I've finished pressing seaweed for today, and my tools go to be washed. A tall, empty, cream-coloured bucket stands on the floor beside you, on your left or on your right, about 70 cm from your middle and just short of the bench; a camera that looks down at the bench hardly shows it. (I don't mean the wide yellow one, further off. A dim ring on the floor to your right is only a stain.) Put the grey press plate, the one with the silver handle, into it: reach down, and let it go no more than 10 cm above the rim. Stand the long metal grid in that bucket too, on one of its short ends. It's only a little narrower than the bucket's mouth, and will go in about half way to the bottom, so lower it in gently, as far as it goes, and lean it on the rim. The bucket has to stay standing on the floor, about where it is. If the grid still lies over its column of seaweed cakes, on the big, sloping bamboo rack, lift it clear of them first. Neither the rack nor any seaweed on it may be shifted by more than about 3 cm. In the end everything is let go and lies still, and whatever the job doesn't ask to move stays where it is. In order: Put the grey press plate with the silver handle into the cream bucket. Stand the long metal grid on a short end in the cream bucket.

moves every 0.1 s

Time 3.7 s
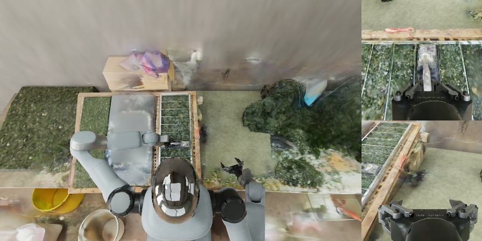C558 R572785354477555580596500527102e566749206 L485797390550582526500530405019e373691340

L501500499500501500482
L501500499500500500483
L501500499500500500483
L501500499500500500483
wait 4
L500489496
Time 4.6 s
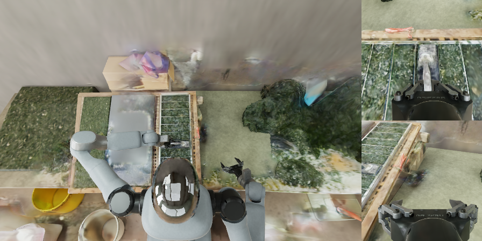C558 R572785354477555580596500527102e566749206 L485796389550582526500530405018e372690338

L499478492
L489470482499502499490
L479468476499503499490e476479467
L464476468499504499490e467484451
L457483460498505498490
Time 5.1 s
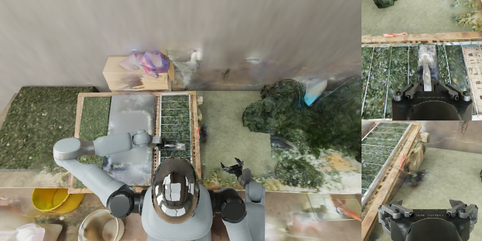C558 R572785354477555580596500527102e566749206 L473784378552583522496528404018e361686322

L452492456496504497490
L454494457497504497490
L455498457497503498490
L456501457497503497490
L457504457498502497490
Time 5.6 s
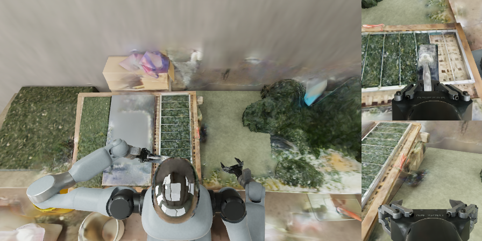C558 R572785354477555580596500527102e566749206 L448784355556582512489522403018e347700282

L456507457498501498490
L459508456
L458511457
L460514455499499500490
L460515454
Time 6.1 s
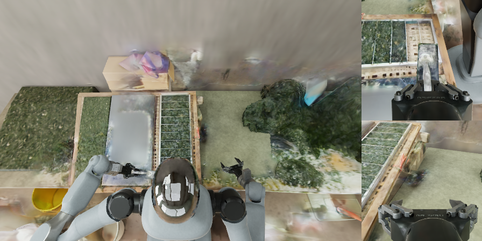C558 R572785354477555580596500527102e566749206 L428789334557582510488520403018e356718242

L460517454499498502490e531485443
L458520454498497503490e529473450
L459522454498497504490
L459524454498496504490
L460526454497496504490e525477471
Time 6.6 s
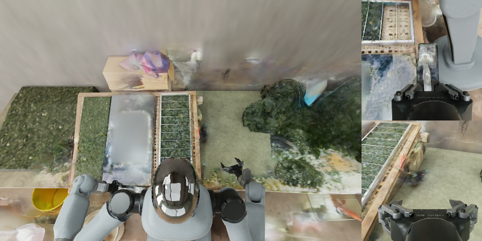C558 R572785354477555580596500527102e566749206 L405801309551585510490518402018e372710216

L460529455496496505490e520479479
L460533457496496506490
L461536460496496505490
L461540464495495505490
L460543466495495506490
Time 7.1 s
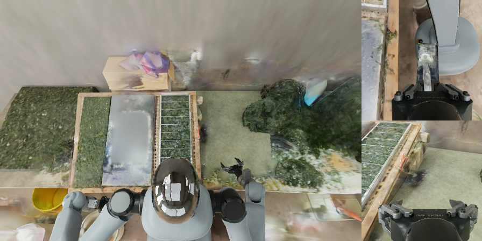C558 R572785354477555580596500527102e566749206 L386817291542590506493510401018e379707209

L462544469495495506490
L462545470494494506490
L462546471495494507490
L461546470495495507490
L463546470495495506490e489511511
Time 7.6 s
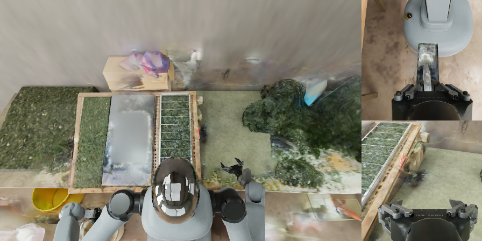C558 R572785354477555580596500527102e566749206 L365842275529596501500501400018e379716211

L461547470494495507490e485510514
L461547469494495507490
L462548469495495507490
L461548469495495507490
L461547470495495507490e488521521
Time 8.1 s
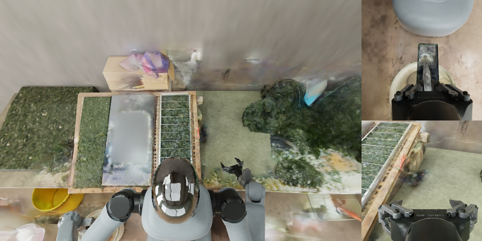C558 R572785354477555580596500527102e566749206 L345866262517598495508494401018e375726218

L463544471495495507490e487519522
L465540469494496507490
L474531475496497505490
L479523481497498504490
L488512489498498502490
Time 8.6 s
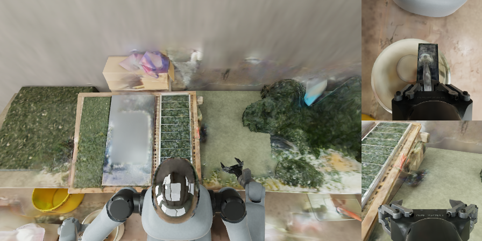C558 R572785354477555580596500527102e566749206 L331882252508599489513488402018e372735226

L496504495e496500505
L499501498e496497502
L499500498
L500500497
L500500497
L500500498
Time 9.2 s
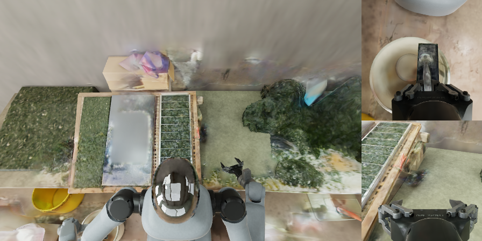C558 R572785354477555580596500527102e566749206 L331882251507599489514488402018e372736227

hold
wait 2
L499508501
L498516503500500501490
L497527509501500503490
L497534511500500503490
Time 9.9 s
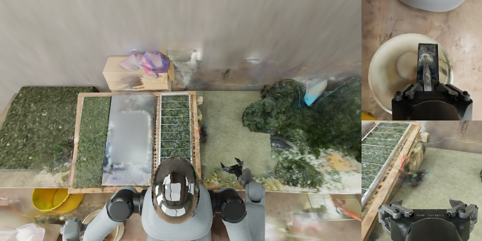C558 R572785354477555580596500527102e566749206 L330890253505599489514488402018e373742232

L497541512500500503490
L494545513500500504490
L494543510500499504490
L495538508500499504490
L494529504499499503490
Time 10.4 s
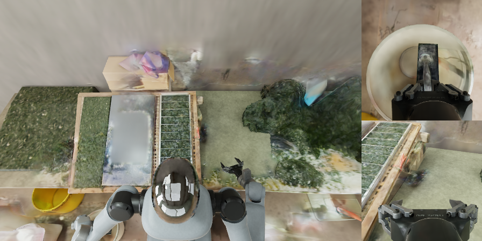C558 R572785354477555580596500527102e566749206 L328909259499599490513490401018e377758246

L496522503499499502490
L497511500500499501534
L499503498500499500534
L499500498500500500528
L500500502500500500510
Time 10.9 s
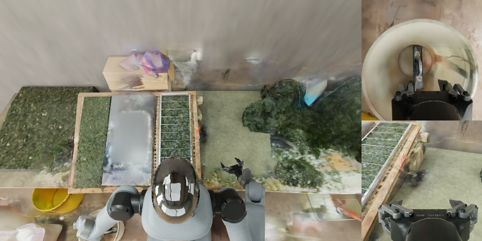C558 R572785354477555580596500527102e566749206 L327914259497599489515489402049e379763254

L500500503
L500500503
L500500503
L500500502
hold
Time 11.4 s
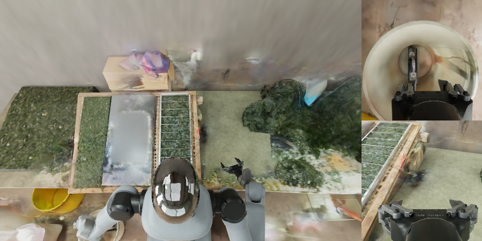C558 R572785354477555580596500527102e566749206 L327915259497599489515489402050e379763254

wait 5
L500489502499501498500
L500478504498502496500
L506464504495504491505
L517456504493504488505
L524450504493504487507
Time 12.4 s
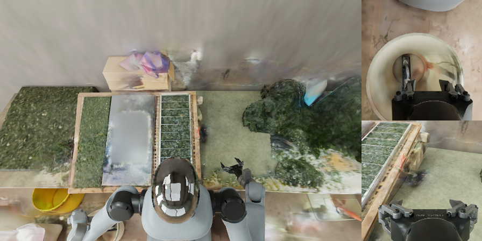C558 R572785354477555580596500527102e566749206 L331899259510597479510478403055e372753247

L530446503492505486500
L528444505492505487505e476460489
L523442510493504490500e474458495
L522441508492504492505
L528443509493503491500
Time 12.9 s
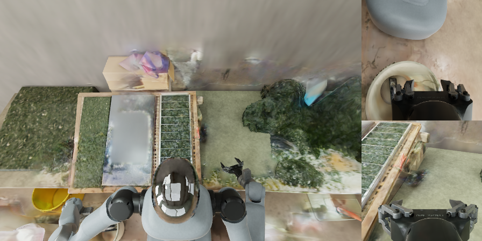C558 R572785354477555580596500527102e566749206 L345869261528589464500463407061e362734242

L528444512495503492505
L527444512495502494500e478450507
L529445512495501494505e477446512
L529445513495502495500
L531448515497502496505
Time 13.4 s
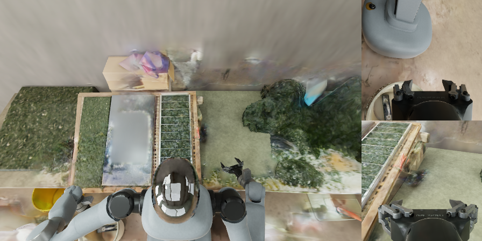C558 R572785354477555580596500527102e566749206 L359841268536582456495454411068e354714244

L532448520498501496500e493465503
L533451526499500497505e493466507
L531454527
L534457531501501498505
L536460536503501498500e497486506
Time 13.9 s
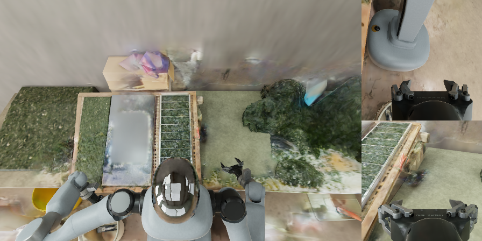C558 R572785354477555580596500527102e566749206 L374819280540580455494453412074e353704244

L536465539503501500505e494486513
L537468540503502501500
L538472542504502501500
L538475543505501501500
L538479546506501501505
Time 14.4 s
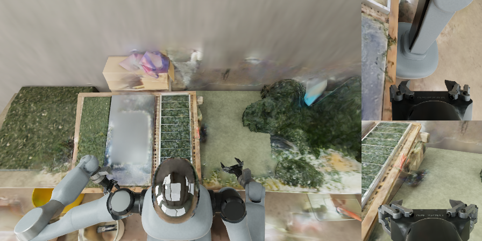C558 R572785354477555580596500527102e566749206 L393803301539583460494458409078e349701253

L538481547506502502505
L538483548507502503506
L539484548507501503500
L539486548507501503500
L538488548508501503500
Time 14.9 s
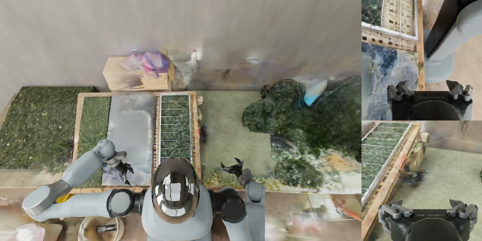C558 R572785354477555580596500527102e566749206 L416794328534589470495470405085e346700278

L538489548508501504500
L538490548508501504500
L539490548509501504500
L538491548509500505500
L539491549509500505500
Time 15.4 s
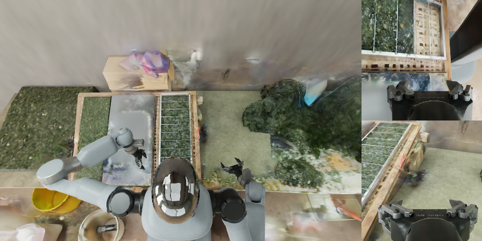C558 R572785354477555580596500527102e566749206 L437789351527595484496484401085e353693307

L540492549510500504500
L536493549510500506500
L534493548510499506500e551440554
L535493550511499506500
L535494551511499506500
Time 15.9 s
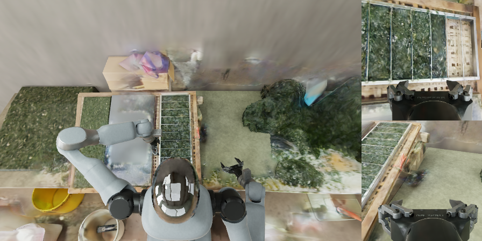C558 R572785354477555580596500527102e566749206 L459785375520598501498502400085e376668334

L538494551511499506500e564463537
L538492552512499506500e568464531
L535492548511499506500
L534493543510498505500
L529495533508498503500e548485512
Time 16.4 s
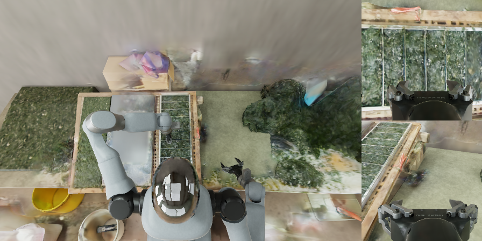C558 R572785354477555580596500527102e566749206 L479781396511598519499519402085e405655347

L522496525506499502500e540486506
L508497516504499502500
L502498507
L499500502
L499500502
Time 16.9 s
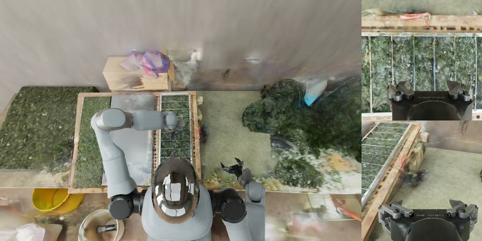C558 R572785354477555580596500527102e566749206 L483780401509597523499523403085e415652348

L499500502
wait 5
L501507502
L502513504
L503522504499501500495e520502506
L504526506500501500495e525502507
L501523507500500501495
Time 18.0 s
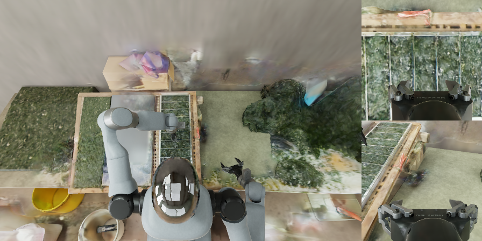C558 R572785354477555580596500527102e566749206 L485789403509597523498524403081e421654351

L500520505
L502518505
L502517504e512507506
L502516504e512506505
L501515504
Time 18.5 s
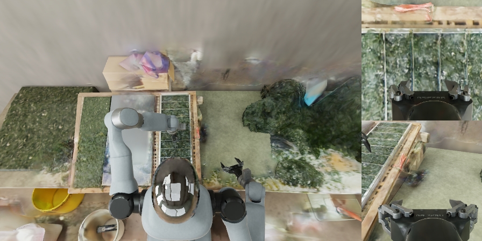C558 R572785354477555580596500527102e566749206 L486797406509597523499523403080e426658354

L500510502500500500460
L500504500500500500460
L501504496499500500460
L500503499500500500460
L500503499500501500460
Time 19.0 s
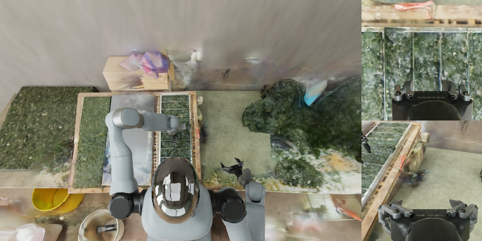C558 R572785354477555580596500527102e566749206 L486798406509597523499523403064e426659355

L500503499500501500460
L500503499
L500503499
L500503499
L500503499
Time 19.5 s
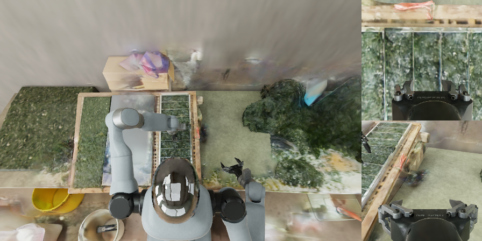C558 R572785354477555580596500527102e566749206 L486798406509597523499523403064e426659355

L500503499
L500503499
L500503499
L500503499
L500503499
L500499497
L500494496
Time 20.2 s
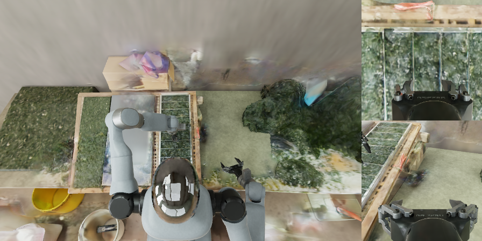C558 R572785354477555580596500527102e566749206 L485798406509597523499523403064e426658354

L500486494
L501479492
L502475492
L503475492
L503479494e503481488
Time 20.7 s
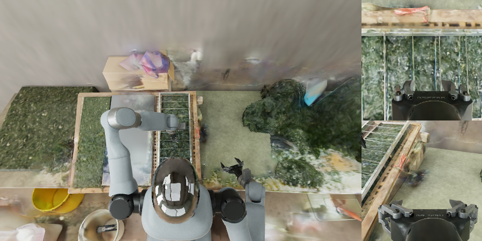C558 R572785354477555580596500527102e566749206 L484791402508597523498523403064e424653351

L503483497e505483490
L502488502
L501493503
L502496502
L502496502
L502495503
L502495503
